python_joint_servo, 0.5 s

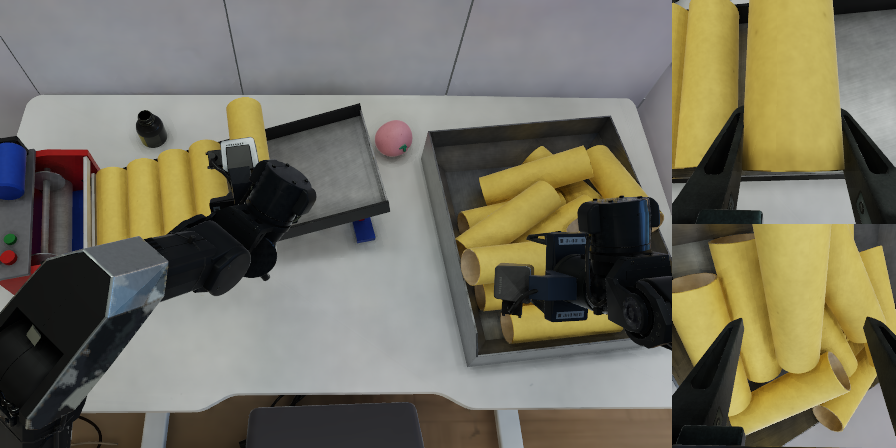R joints 6 88 -43 14 7 -84, 288 -281 168, 53 18 -83, 85 -1 53, 75. L joints -41 119 -72 0 36 -37, 414 100 170, 80 9 -60, 15 -99 6, 54. Camera -7 3 863, 47 -2 -88, -2 -100 1
right.servo_j([0.107, 1.534, -0.749, 0.248, 0.130, -1.467])
right.gripper.move(0.075)
left.servo_j([-0.711, 2.083, -1.253, -0.002, 0.620, -0.653])
left.gripper.move(0.054)

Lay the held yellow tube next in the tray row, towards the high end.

right.servo_j([0.092, 1.540, -0.747, 0.265, 0.112, -1.543])
right.gripper.move(0.076)
left.servo_j([-0.710, 2.101, -1.312, 0.086, 0.638, -0.676])
left.gripper.move(0.041)
